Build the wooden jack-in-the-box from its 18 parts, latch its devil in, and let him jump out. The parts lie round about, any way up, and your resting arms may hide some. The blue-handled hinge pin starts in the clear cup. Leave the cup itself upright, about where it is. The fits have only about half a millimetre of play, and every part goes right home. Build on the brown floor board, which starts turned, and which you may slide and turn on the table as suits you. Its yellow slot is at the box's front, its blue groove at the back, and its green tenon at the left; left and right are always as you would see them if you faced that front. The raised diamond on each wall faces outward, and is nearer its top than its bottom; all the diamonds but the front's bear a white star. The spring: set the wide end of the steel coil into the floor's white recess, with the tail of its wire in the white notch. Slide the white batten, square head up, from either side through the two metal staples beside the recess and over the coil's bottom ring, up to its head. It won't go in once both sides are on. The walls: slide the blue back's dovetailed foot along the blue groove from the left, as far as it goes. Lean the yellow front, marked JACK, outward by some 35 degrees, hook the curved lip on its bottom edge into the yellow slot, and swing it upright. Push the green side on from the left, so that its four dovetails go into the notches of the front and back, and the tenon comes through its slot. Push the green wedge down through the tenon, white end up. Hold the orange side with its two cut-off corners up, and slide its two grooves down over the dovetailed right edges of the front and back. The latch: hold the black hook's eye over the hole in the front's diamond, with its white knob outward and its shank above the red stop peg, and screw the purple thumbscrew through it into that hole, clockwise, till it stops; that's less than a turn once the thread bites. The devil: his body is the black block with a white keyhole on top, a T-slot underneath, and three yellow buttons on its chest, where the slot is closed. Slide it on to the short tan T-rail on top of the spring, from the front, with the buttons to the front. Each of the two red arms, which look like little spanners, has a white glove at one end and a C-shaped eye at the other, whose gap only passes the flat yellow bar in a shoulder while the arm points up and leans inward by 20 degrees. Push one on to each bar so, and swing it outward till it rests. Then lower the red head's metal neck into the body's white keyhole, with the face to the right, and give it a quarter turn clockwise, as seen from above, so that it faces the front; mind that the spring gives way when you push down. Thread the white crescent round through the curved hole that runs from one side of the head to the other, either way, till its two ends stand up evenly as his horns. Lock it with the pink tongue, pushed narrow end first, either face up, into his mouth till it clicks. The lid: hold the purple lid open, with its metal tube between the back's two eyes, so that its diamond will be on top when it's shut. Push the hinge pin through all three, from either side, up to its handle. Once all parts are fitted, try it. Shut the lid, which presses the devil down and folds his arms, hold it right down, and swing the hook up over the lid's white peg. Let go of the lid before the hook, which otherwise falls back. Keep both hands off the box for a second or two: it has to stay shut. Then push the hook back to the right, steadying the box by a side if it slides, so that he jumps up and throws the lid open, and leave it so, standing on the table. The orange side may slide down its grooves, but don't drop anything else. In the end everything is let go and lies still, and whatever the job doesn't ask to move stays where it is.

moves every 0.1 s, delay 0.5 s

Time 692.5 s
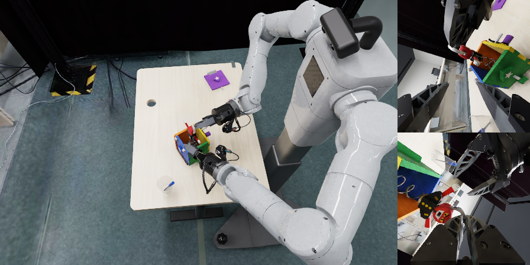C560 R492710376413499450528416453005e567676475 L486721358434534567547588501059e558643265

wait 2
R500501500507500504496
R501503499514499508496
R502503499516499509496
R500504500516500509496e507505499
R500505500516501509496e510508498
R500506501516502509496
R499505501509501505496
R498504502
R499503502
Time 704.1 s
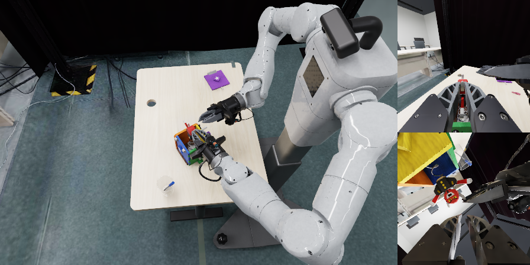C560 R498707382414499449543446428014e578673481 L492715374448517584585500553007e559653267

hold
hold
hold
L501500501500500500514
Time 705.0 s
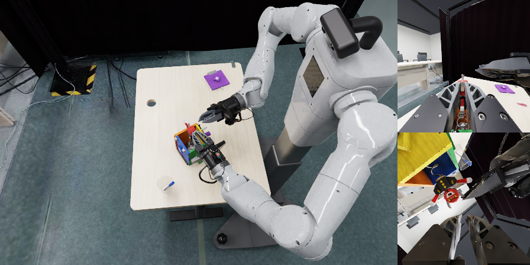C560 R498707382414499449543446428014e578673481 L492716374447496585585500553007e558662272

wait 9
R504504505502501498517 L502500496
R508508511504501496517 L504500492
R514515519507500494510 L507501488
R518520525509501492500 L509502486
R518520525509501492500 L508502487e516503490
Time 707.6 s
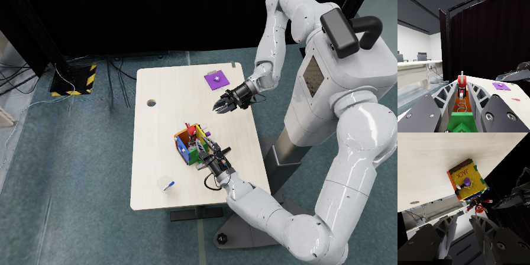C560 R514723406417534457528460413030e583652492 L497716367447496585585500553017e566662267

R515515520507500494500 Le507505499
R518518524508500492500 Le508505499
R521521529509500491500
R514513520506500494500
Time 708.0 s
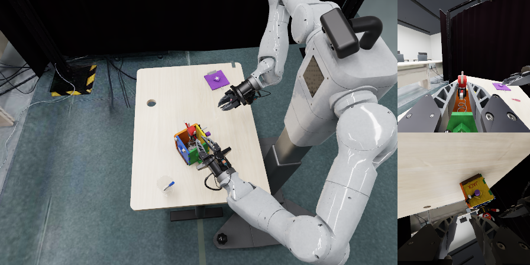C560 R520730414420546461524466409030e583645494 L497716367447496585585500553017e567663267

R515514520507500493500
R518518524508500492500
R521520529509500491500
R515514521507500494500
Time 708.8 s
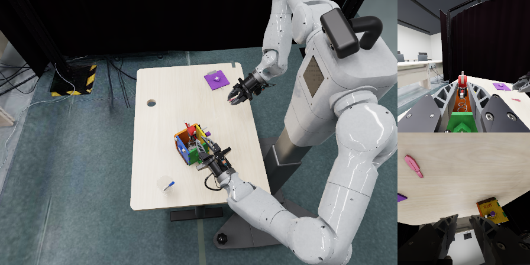C560 R533742431431567472519480404030e583636495 L497716367447496585585500553017e569665266

R512512519506500495500
R513512518506500494500
R514512519506500494500
R511509516505500496500
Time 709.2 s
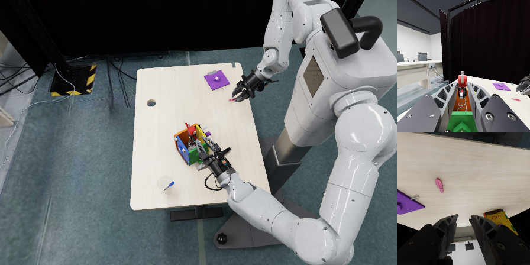C560 R539748439438576479518488402030e583633495 L497716367447496585585500553017e571666266

R509508514504500496500 Le505504500
R507506511503500497500 Le506504500
R506505509503500498500
R506504508503500498500
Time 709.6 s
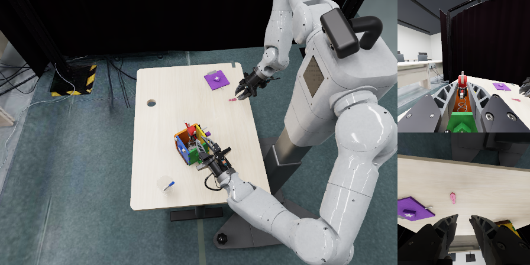C560 R544753446444582485518494402030e583632495 L497716367447496585585500553017e571666266

R505504507
R505504506501500498500
R505504506502500498500
R505503506502500498500
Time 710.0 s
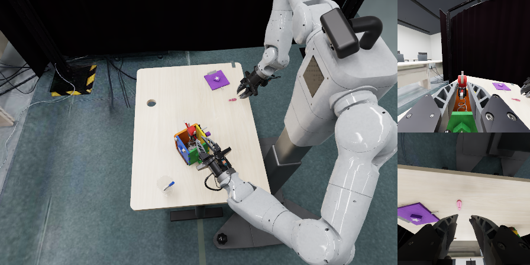C560 R547755450447584488517497402030e583632495 L497716367447496585585500553017e572667266

R505503506
R504503505
R502502504 Le505503500
R502501502 Le505503500
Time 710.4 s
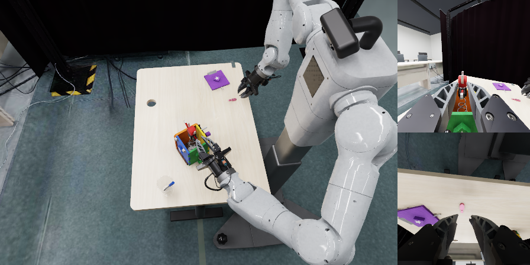C560 R548757452449585490518499402030e583632495 L497716367447496585585500553017e572667266

R502501502
R502501502
R502501502
R502501502
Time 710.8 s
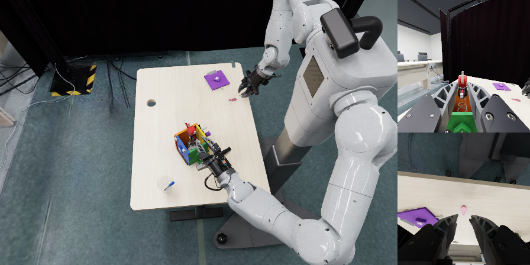C560 R549757453450586491518500402030e583632495 L497716367447496585585500553017e572667266

R501501502
hold
hold
hold
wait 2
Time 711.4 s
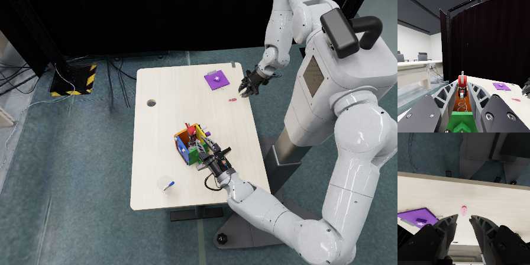C560 R549758454450586491518500402030e583632495 L497716367447496585585500553017e573668266

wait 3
R498504499501500499500
R496509499
R491512497
R491513498
R491511497
R494506498
R495505498
R495505499
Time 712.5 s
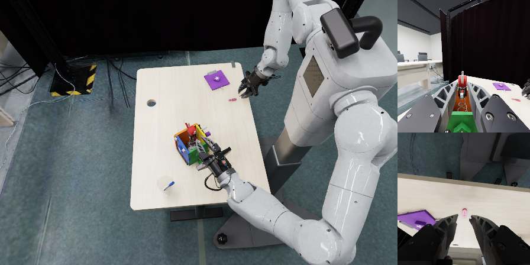C560 R549760454452587492518501402030e583634495 L497716367447496585585500553017e573668266

R495505499
R495504499
R496503498
R496503498
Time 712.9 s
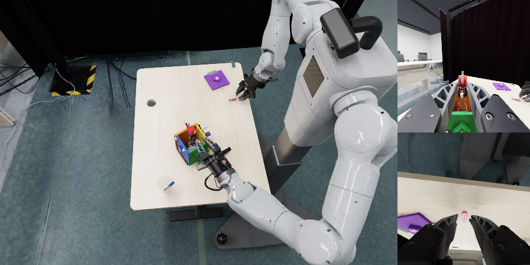C560 R546764453451587492518501402030e584638495 L497716367447496585585500553017e573668266

R496503499
R496503499
R497501499499501500471
R498500499499501500471
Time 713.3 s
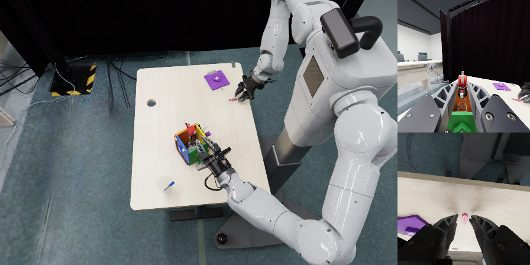C560 R545766453451587492518501402030e584640494 L497716367447496585585500553017e573668266

R498499499500500501484
R498499500500500501488
R498499499500500501488
R499500499500500500488
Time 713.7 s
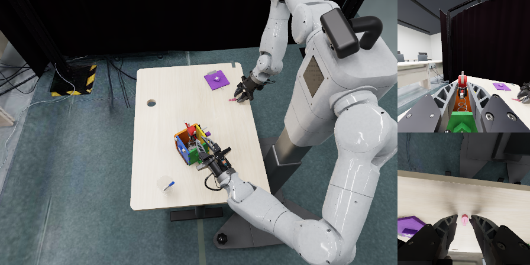C560 R545767453452587492517501402023e584642494 L497716367447496585585500553017e573668266

hold
hold
R498499499
R498499499
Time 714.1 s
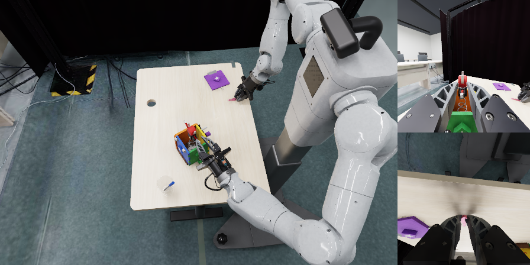C560 R544767453451587492517500401013e584642494 L497716367447496585585500553017e573668266

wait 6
R500495500 L499492500498501501483
R500491500 L499484500496502502483
R498482497 L496473500492503504493
R496474494501499500490 L495469501488505505500
R490473485501497500490 L492474501488506507500
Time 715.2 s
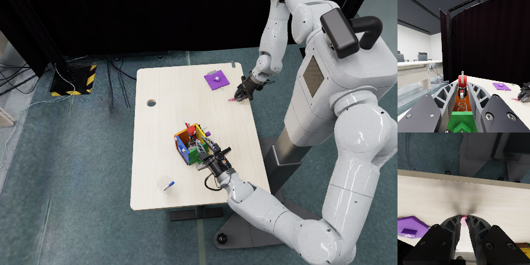C560 R544767453451587492517500401013e584641494 L497716367447496585585500553017e573667266

R485477478500496500490 L492484501489506507500
R485481478499497500490 L494492501490505505500
R484483478500497500490 L494494501491505505500
R482484474500496500490 L494496501492506505500
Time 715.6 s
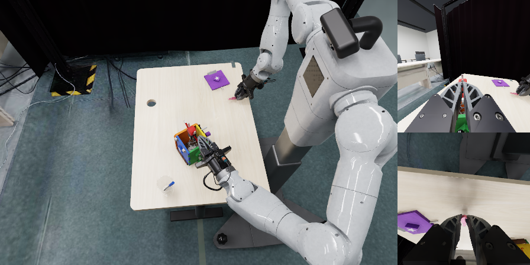C560 R544762452452587492517500402013e583638495 L497711367450504587587507550000e574663263

R480483469499495501490 L492498500491507505500
R487488480499497501490 L494498500494504504500
R487488480499497501490 L493497501495504504500
R485487476500496500490 L494499501493507505500
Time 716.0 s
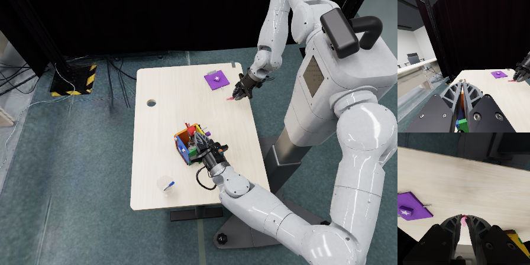C560 R539754444453588490522501402013e583633495 L494706367456514589589521540000e573657261

R480483469499495501490 L492498501492508506500
R486488479499497501490 L494498500495504504500
R486488479499497501490 L494498501495505503500
R484486475500496500490 L494499501493507504500
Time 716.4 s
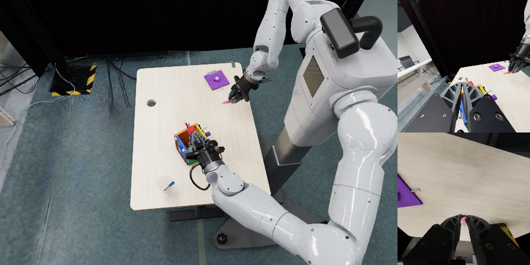C560 R534748435454588487527501404013e582635495 L492706367462521590590530530000e570655261

R480482469499496501490 L491497500492508506500
R486487479499497502490 L494498500495505504500
R486488479499497502490 L494502501497506504500
R484486475500496501490 L496507501495508504500
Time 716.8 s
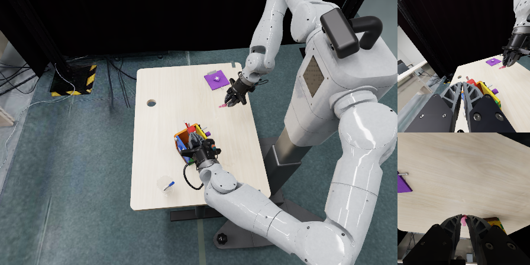C560 R528744426455588485533501406013e581639494 L491706367469528591591538519000e567654262

R480482468499496501490 L494509500494508505500
R486487479499497501490 L495505501496506503500
R486487479499497501490 L497511502497505502500
R484487476500496500490 L497518503497505503500
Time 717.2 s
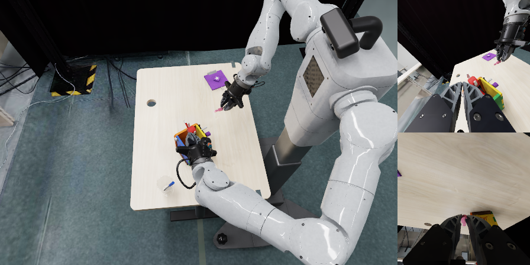C560 R523739417456588483538501407013e579646493 L489706367476534591589544507000e564653264

R479482469498496502490 L498523503497506503500
R485488480499498502490 L499516502498504501500
R486489480499497501490 L499512505499502500500
R486488478500496500490 L499511508499502501500
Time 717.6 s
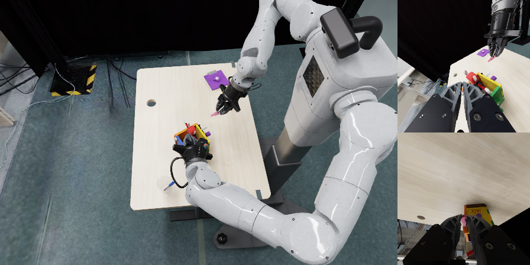C560 R517733408457588481542501409013e575654490 L487710367483539590587549495000e559653267

R483486477499497501490 L500511509
R486489481499498501490 L500508506
R488492486500498501490 L500506507
R490494488 L500505507
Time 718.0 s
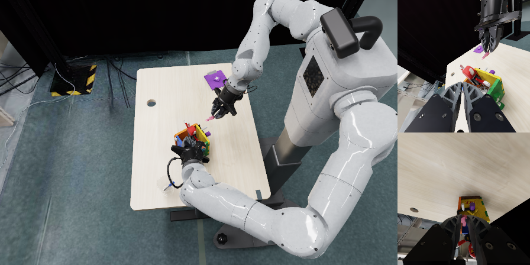C560 R512728398458588478547500412013e570662485 L486716368488542590585551488000e556656271

R492495491e486497495 L500503507
R494497492499499500490e487493497 L500503506
R494498495 L500502505
R495499497 L501502504
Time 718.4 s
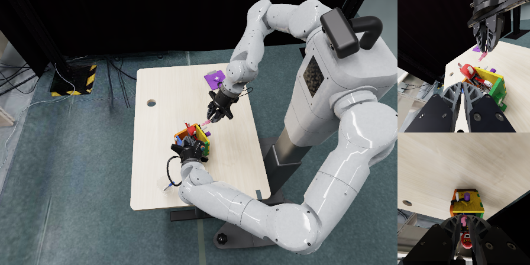C560 R507724391459588476551500414013e564667480 L485720370488542590584552486000e554657273

R497499496 L500502503
R499500497 L501502503
R498501498e492493500 L501502504
R497501497e491492499 L500503505
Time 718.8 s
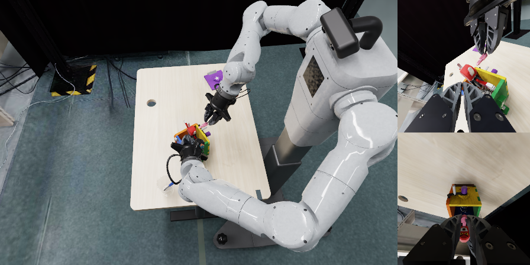C560 R504722387459587474552500415013e559667478 L485721373489542590584552486000e553658274

R495500499 L500502506
R498500500 L501501503
R500501500 L501501502
hold
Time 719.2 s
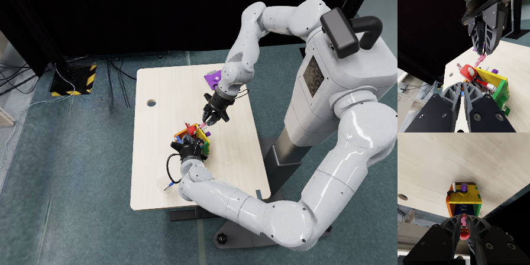C560 R503722385459587474552499415013e558667477 L485721373488542590584552486000e552659275

hold
hold
R501502500
hold
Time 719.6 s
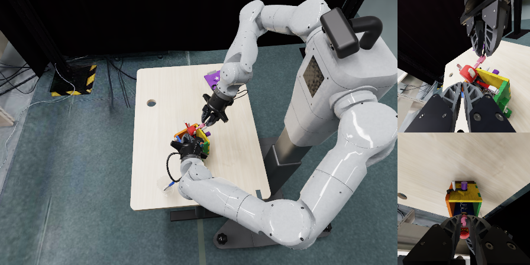C560 R501721385458587474552500415013e555665476 L485722375489542590584552486000e552659276

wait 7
R498501500501498501490
R497501500
hold
hold
hold
hold
R499500499
